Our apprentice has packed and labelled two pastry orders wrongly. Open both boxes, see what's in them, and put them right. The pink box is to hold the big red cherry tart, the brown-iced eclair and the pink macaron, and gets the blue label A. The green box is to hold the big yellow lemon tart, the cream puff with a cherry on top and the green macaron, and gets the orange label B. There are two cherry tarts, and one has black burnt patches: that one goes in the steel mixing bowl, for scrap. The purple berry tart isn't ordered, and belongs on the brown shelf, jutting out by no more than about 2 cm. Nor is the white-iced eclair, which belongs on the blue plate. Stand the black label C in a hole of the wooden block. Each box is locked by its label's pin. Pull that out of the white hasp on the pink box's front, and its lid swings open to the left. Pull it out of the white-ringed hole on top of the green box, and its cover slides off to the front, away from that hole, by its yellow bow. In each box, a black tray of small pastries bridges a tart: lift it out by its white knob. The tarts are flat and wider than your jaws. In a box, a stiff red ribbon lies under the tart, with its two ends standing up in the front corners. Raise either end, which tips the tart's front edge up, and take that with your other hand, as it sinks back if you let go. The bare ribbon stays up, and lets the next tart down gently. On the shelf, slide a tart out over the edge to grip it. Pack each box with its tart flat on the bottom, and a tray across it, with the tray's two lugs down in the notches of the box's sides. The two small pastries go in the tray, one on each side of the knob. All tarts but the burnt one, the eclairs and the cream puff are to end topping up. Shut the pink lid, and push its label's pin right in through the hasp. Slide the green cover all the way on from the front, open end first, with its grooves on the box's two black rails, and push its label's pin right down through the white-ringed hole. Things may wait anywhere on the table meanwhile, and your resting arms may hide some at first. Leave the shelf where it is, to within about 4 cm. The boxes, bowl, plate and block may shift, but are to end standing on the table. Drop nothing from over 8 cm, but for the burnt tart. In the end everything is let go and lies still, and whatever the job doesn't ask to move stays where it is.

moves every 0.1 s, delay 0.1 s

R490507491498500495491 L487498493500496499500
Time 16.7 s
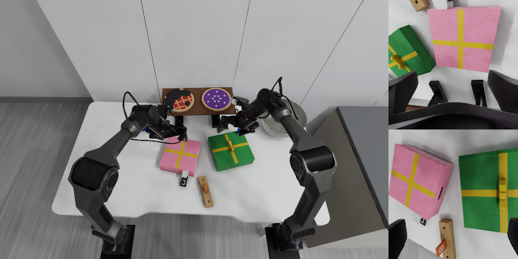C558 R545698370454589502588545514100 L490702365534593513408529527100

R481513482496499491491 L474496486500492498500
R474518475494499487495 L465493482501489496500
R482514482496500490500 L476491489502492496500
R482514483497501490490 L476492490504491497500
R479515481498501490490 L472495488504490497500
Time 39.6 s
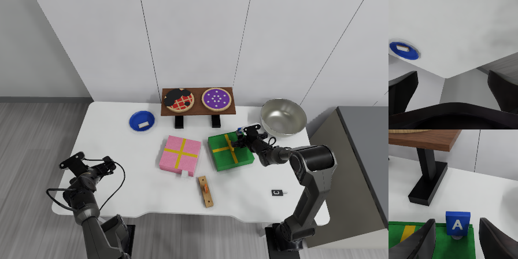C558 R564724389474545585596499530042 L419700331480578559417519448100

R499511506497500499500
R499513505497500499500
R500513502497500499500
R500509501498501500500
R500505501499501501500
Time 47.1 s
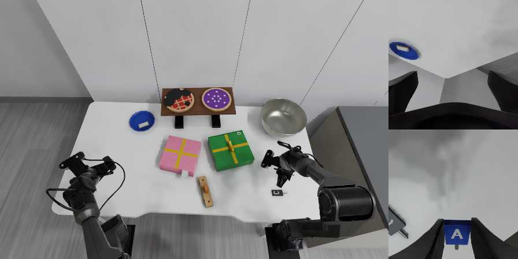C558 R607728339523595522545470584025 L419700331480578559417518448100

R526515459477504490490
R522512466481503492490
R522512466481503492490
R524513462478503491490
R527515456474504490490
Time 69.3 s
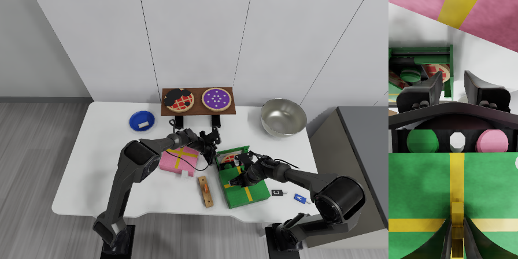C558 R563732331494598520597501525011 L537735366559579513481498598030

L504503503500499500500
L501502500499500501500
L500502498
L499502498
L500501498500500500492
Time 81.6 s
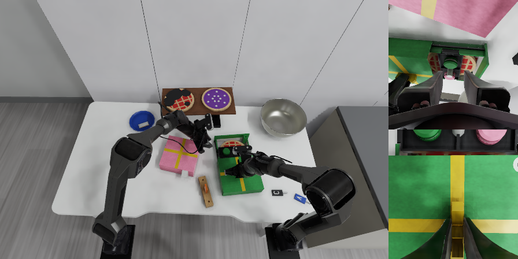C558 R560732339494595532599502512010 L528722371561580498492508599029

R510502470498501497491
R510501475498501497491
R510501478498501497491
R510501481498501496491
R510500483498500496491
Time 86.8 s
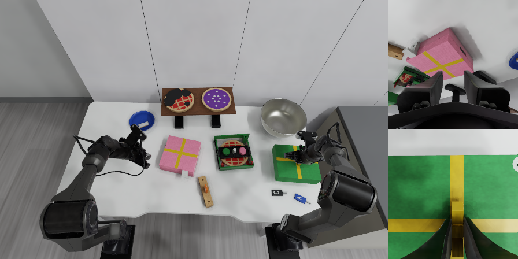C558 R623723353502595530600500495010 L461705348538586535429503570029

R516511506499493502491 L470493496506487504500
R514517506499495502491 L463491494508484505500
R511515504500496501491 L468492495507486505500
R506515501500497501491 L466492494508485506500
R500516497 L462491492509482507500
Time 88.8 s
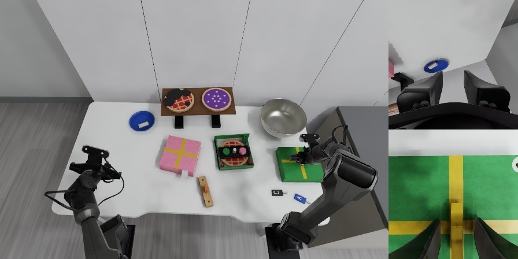C558 R629734356500595530600500500032 L425697336486573567405471513029

R496499498 L499501501
R497499498
R497499498 L498499501
R496499498 L498499501
R496499499 L498499502
R496499498 L497499502
R496499498 L497498502
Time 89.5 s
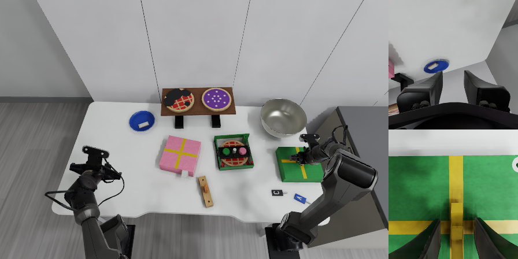C558 R629734357500595530600500500032 L425698336487574566405471513029

R496499498 L496498501
R496499498 L496498502
R497499498 L496498502
R497499498 L497497502
R497499499 L496497502
R497499499 L496498502
R497499499 L497498502
R497499499 L496497502
R498483492499498501500 L496497502
R498467486499497500500 L496497502
R490465488498489498500 L496497502
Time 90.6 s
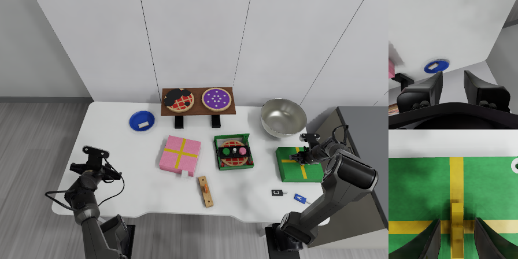C558 R629729356499595531600500503032 L425698336487574566405471513029

R483472493497482496500 L496497502
R477482498496477495500 L496497502
R472486501496474495500 L496497502
R470492501495474497500 L497498501
R470496501494474498500 L497498501
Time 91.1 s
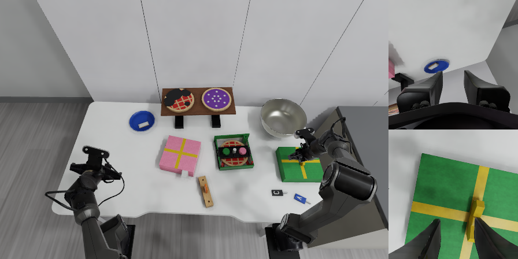C558 R619722357496596527595496532032 L425698336487574566405471513029

R469498501494474498500 L496498502
R468499502494474498500 L496498502
R467500502494475499500 L496497501
R466500503494475499500 L496497501
R465501503494475499500 L497498502
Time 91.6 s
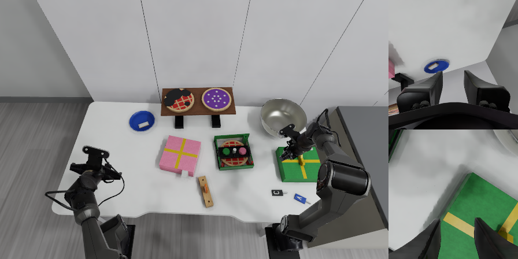C558 R607722360490597520581496559032 L425698336487574566405471513029

R464502502494475499500 L498498502
R463502502494475500500 L497498502
R461502503495476501500 L497497502
R461503503495476501500 L497497502
R461503503495475501500 L497498502
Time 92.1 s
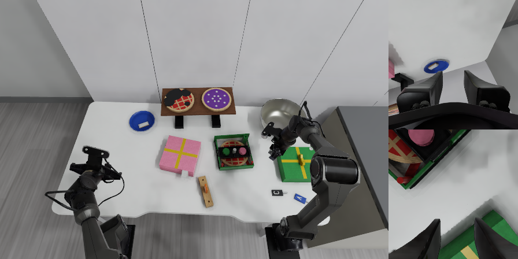C558 R592722363485598512556498583032 L425698336486574566405471513029

R460504503496475500500 L497498502
R460504503496475500500 L497497502
R461505503497475499500 L497497502
R462505503497475499500 L497498502
R463506502497476499500 L497497502
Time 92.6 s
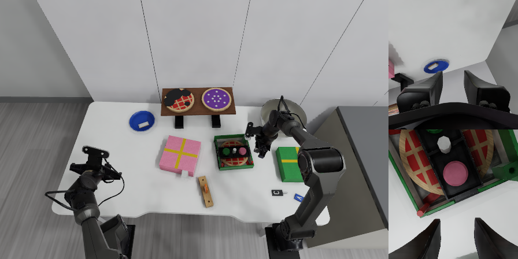C558 R576724368483598505526500597032 L425698336486574566405471513029

R467506502498478498500 L497497502
R475505500498482498500 L497497502
R480504499498485499500 L497497502
R484504499498487499500 L497497502
R487504499498489499500 L497497502
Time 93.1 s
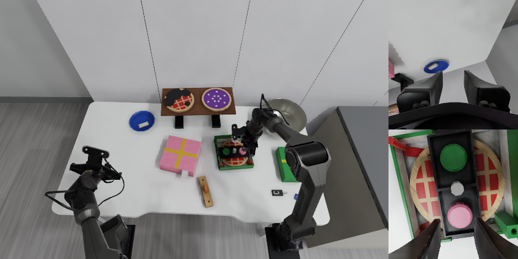C558 R564727370482598501502500600032 L425698336486574566405471513029

R489503498498491499500 L497498502
R491503497498492499500 L497497502
R492502497498493498500 L497498502
R493502497498493498500 L497498501
R496502496498494499500 L497498501
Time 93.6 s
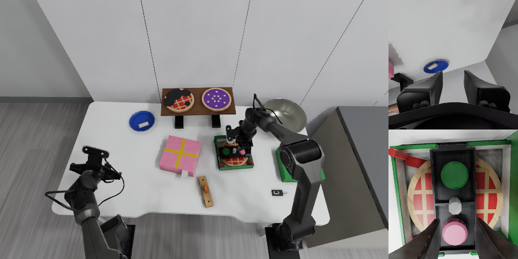C558 R559728371483599500493499600032 L425698336486573566405471513029

R498501497498497500500 L498498501
R497500499499500501500 L498498502
R498499499 L498498502
R499499498 L497498501
R499499498 L498498501
R499499498 L498498501
R499499498 L498498501
R499499498 L497498501
R499499498 L497498501
R499499498 L498498501
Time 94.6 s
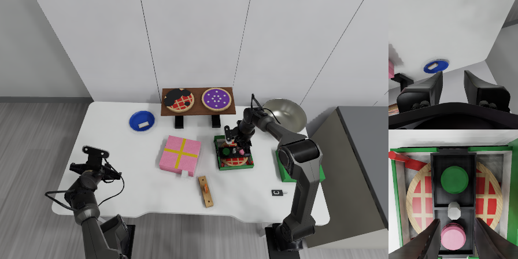C558 R558728371482598499492499600032 L425698336486573566405471513029

L498498502
L498498502
L498498501
L498498501
L497498501
L497498501
L498498501
R500499500 L498498502
L498498502
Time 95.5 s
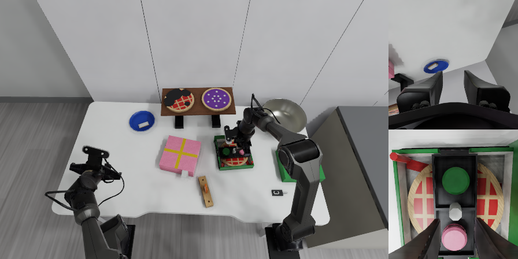C558 R558728371482598499492500600032 L425698336486573567405471513029

L498498501
L497498501
L497498501
L498498501
L498498502
L498498502
L497498501
L497498501
L498498501
L498498502
L498498502
L497498501
L497498501
R500509497499500499500 L498498501
R499517495 L498498502
R499520494498500499500 L498498502
R499521496 L498498501
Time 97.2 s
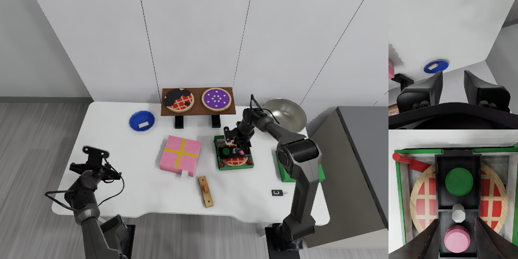C558 R558731369483599496491502600032 L425698336486573567405470513029

R499518499500499500500 L498498501
R499514500 L497498501
R499512500 L497498501
R499512500 L498498501
R498513500 L498498502
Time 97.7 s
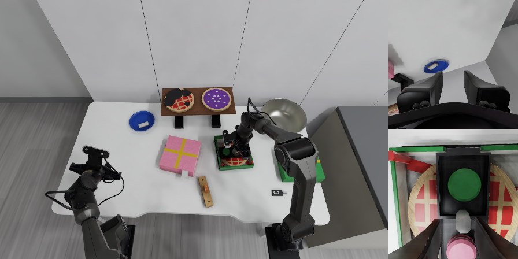C558 R557735369483598496491503600032 L425698336486573567405471513029

R499510500 L498498502
R499506502 L498498501
R498502504502501500500 L498498501
R498501504502501500468 L497498501
R499501504502501500468 L497498501
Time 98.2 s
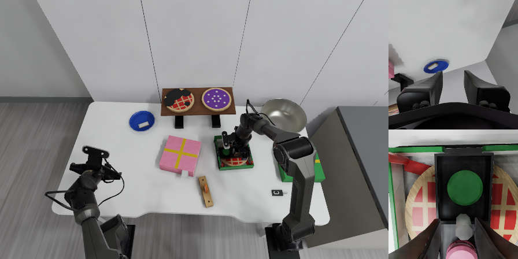C558 R557737370483598497492502600016 L425698336486573567405471513029

R500501502501500500484 L498498501
R500501501501500500487 L498498502
R500502501501500500487 L498498502
R500501501501500500487 L498498501
L497498501
L497498501
L498498501
L498498502
L498498502
L498498501
L497498501
L497498501
L498498501
L498498502
L498498502
L498498501
L498498501
R502492499 L497498501
R504482498500499499490 L497498501
R504473498 L498498501
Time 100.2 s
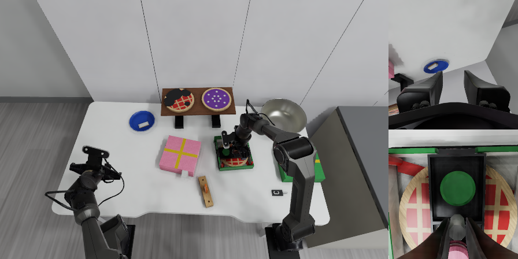C558 R556736370483598498492501600015 L425698336486573566405471513029

R503465499 L499498502
R501474501 L498498502
R498486503500501500490 L497498501
R498494503 L498498501
R499495503 L498498501
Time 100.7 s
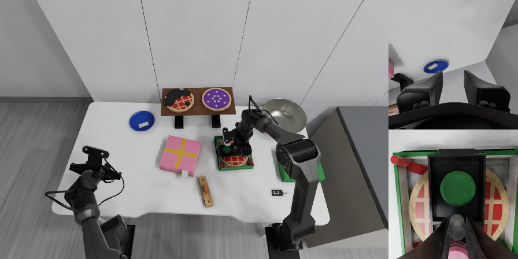C558 R556730370483598498492501600015 L425698336486573566405471513029

R500496502 L498498502
R500496502 L498498501
R500496502 L497498501
R500496502 L497498501
R500496502 L498498501
R500496502 L499498502
R500497501 L498498502
R501498500 L497498501
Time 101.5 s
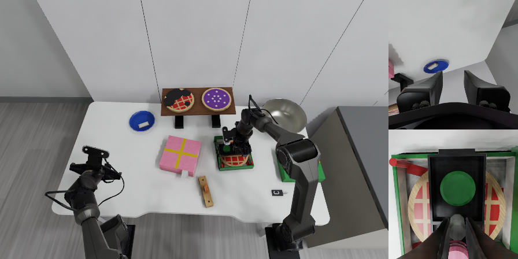C558 R556729370483598498492501600015 L425698336486573567405471513029

L498498501
L498498501
L498498502
L497498501
R501492488501499499490 L498498501
R501485475502499499490 L498498501
R501479464503498498490 L498498502
R500483473504498499490 L497498501
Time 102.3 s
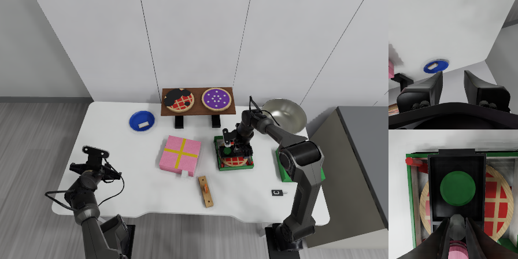C558 R557725363485599497490501600015 L425698336486573567405471513029

R501491472503499500490 L497498501
R503497467 L498498501
R504500460 L499498502
R502500473 L498498502
R501502473 L498498501
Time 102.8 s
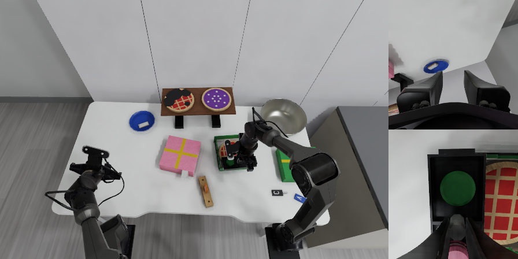C558 R558723348486599497489501599014 L425698336486573567405471513029

R500505470502502501490 L498498501
R501508462501502502490 L497498501
R501506473 L498498501
R501507473 L498498501
R501509469501502502490 L498498502
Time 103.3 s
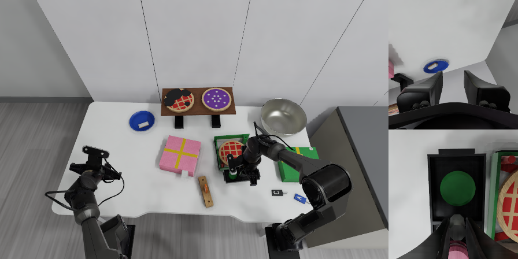C558 R560725336486599497489501599014 L425698336486573567405471513029

R502512462 L498498501
R501509473 L498498501
R501510474501502503490 L497498501
R502512471501502503490 L497498501
R503515465500502503490 L498498501
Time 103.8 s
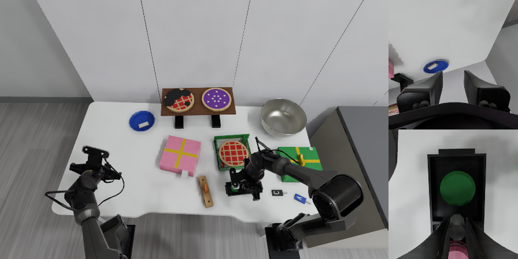C558 R562730321486599497490502599014 L425698336486573567405471513029

R501511475500502502490 L498498502
R500515484500501502490 L498498502
R499518491 L498498501
R500519492500500501490 L498498501
R501519495 L498498501
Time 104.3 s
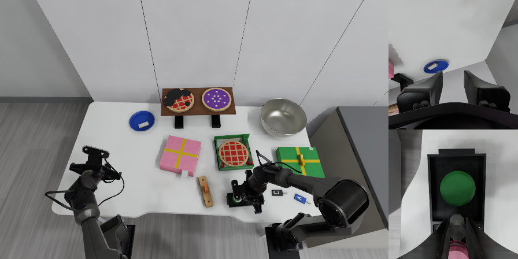C558 R563735314485599496491503600014 L425698336486573567405471513029

R501518498 L498498501
R500515500500501501490 L498498501
R500513500 L498498501
R500511500 L498498501
R501512499 L498498501
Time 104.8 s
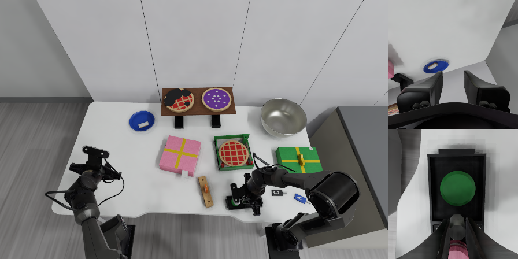C558 R563741314484599495490503599014 L425698336486573567405471512029

R502509499 L498499501
R500505501 L498499501
R497502502501502501490 L499499501
R498502502501502501519
R498502502501502501519
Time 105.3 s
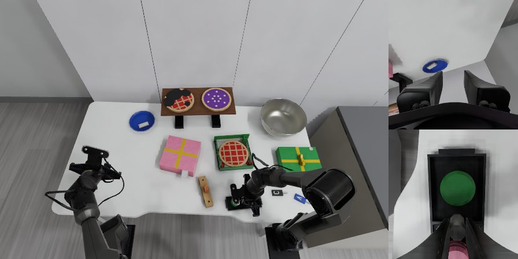C558 R562742314484599495490503599025 L424697336486573567405470512029

R499502502501501501513
R499502502
R499502502
R499502502
R499502502
R499502502
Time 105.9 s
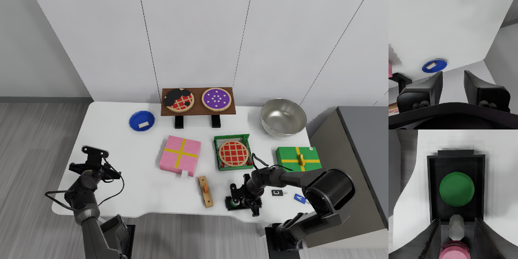C558 R562742314484599495491503600032 L424697336485573567405470512029

R499501501
hold
hold
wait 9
R504490500 L514507502502503499500
R507479500500500499500 L527513504504507498500
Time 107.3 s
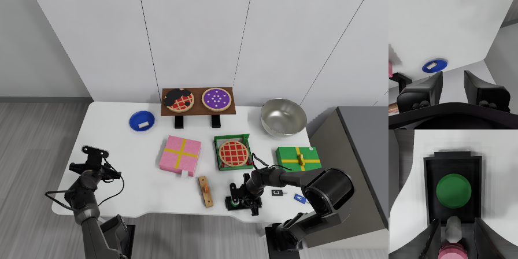C558 R562741315482598497491501600032 L427698337487572568405470514029

R508473500 L533518504505508497500
R503471506501503501500 L534522502503508496492
R497471514501507503500 L534524501502508495492
R492470519502510505500 L535526499501508495495
R493476516501508504500 L526520499500506496500
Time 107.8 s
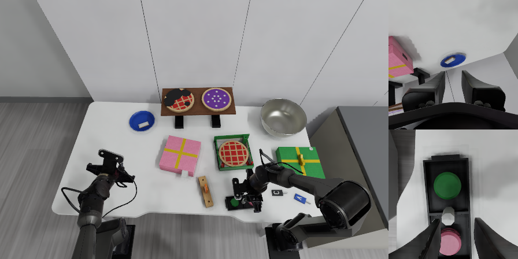C558 R562731318480598500497500600032 L440705338500569573406474524022

R492477517501509505500 L527521498499506495494
R490476520501511506500 L531522497499507495494
R487473524502513507500 L536525496499509494500
R490479518501510506500 L525519497499506496500
R490481518500510506500 L525519496499505496495
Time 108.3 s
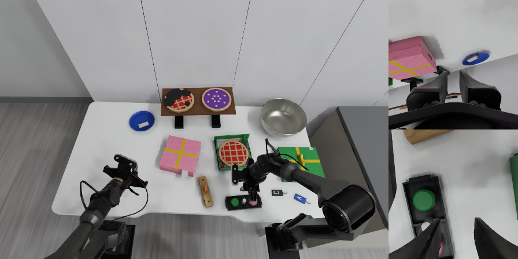C558 R557723326473596506511497599032 L453713338513568572409480536016

R489480519499510507500 L530521495498506495495
R487478523499512507500 L535524494498507494500
R490484517499509505500 L524518495498505495500
R490483517498509506500 L525517495499505495500
R489480519498510507500 L530520493498507496500
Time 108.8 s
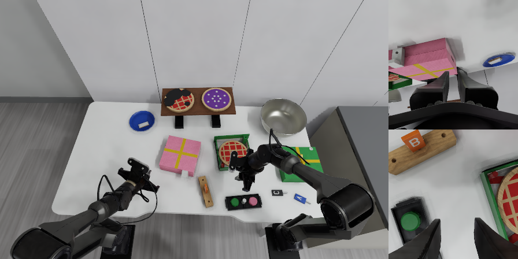C558 R553717334466594510524498597032 L465719337525568569411487544012

R486476524499512508500 L536522492498508496500
R490481518499509506500 L524516494499505497500
R494489510499505504500 L525515495500503496495
R497494504 L529517495501503495495
R497496502500501501500 L534518496501503495494
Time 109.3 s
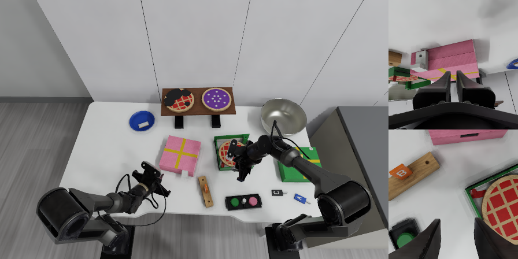C558 R549712340460591514533500594032 L480727334535567565416492554004

R498496502 L524512498501501496500
R498497502 L522510500502501495500
R499497501 L520511500502500496500
R499497501 L520511500502500496500
R499497501 L517509500502500496500
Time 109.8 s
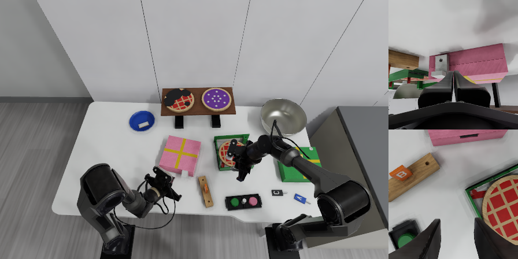C558 R549712340460591514534500594032 L491732333542563565418496556000

R499497500 L513508500502500497500
R499497501 L510506500502500497500
R499497501 L508505501
R499497501 L506504501
R499497501 L501505499500500500500
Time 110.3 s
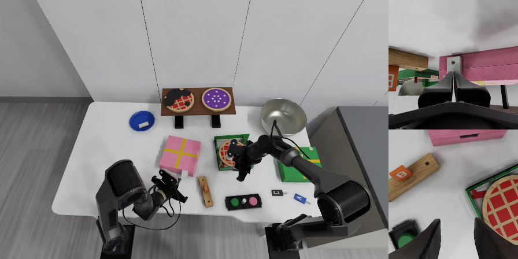C558 R549712340460591514534500594032 L496734333545561566418498557000

R499497501 L497506497499500502500
R499497500 L495507495498501502500
L495506495498501502500
L495505496
L495504497
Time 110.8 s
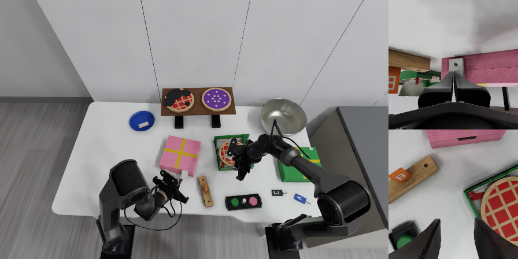C558 R549711341460591515535500594032 L496735333545561565418499558000

L494504498
L494504498
L494504498
L494504498
L494504498
L494504498
L496502499
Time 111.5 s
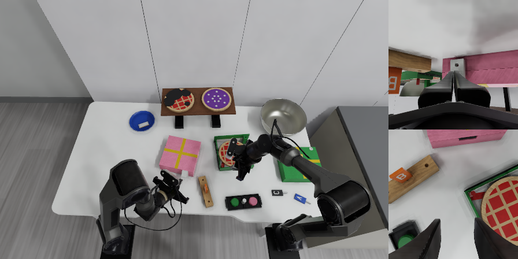C558 R549711341460591514534501594032 L496736332545562565419499558000

L497502499
L498501499
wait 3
L503505508
L509509516501499499500
L511511518
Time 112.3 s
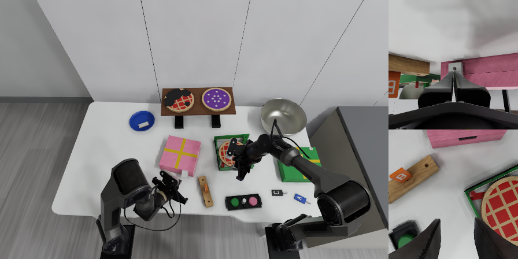C558 R549711341460591514534501594032 L495738334543563564418498557000

L515510518
L513501515502501499500
L511494512502502499500
L505486506502503500500
L502479502503503500500
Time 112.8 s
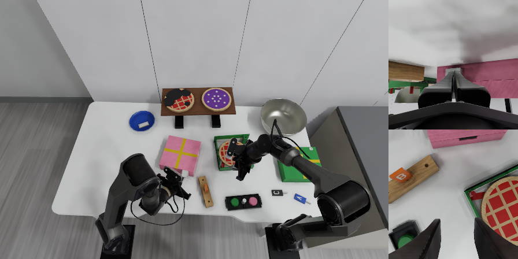C558 R549711341460591514534501594032 L498740338544563564418498558000

L500471502504503499500
L497469502504502498500
L493465503504501498500
L489461505505501498500
L484460506505500498500
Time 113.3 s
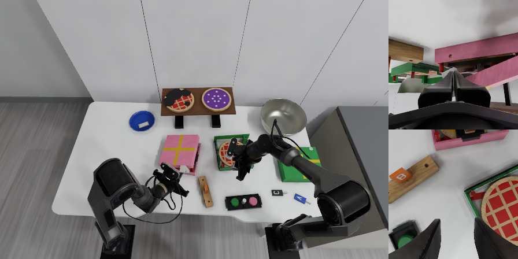C558 R549711341460591514534500594032 L495728339546559566419498559000

L480461506505498498500
L476464507505497498500
L473467508505495498500
L470468511505492497500
L467469513504489497500
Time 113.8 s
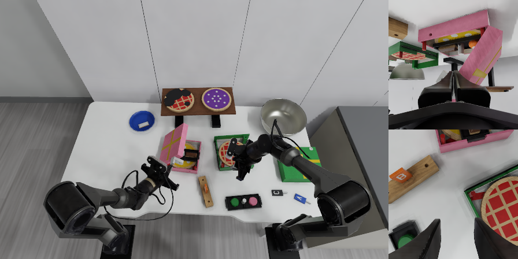C558 R549711341460591514534500594032 L484715341543555572415498553000

L464474514503487498500
L462480512502485500500
L460489510500484501500
L458498508498484501500
L472500505498489500500
